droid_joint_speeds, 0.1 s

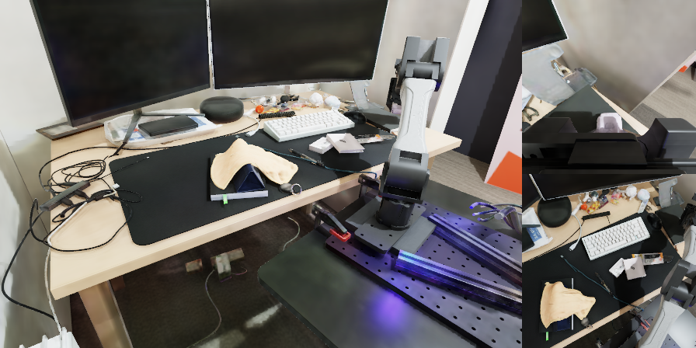R joints -66 146 127 -19 -1 -1, 272 -595 52, 33 -71 -62, -90 -43 0, 45. Camera -163 550 410, 62 -60 -50, -69 -72 1

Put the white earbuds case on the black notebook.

[-0.01, -0.01, 0.03, -0.04, -0.03, 0.02, 0.93]
